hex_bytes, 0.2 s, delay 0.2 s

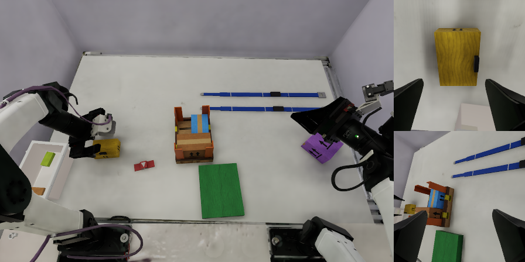R 294 490 286, -46 29 84, 74 65 18, 91. L -347 638 282, 37 93 4, 8 1 -100, 86. Camera 706, -1 89 45, 100 1 0

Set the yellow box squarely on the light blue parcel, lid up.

800800800800800800000800800800804805808124
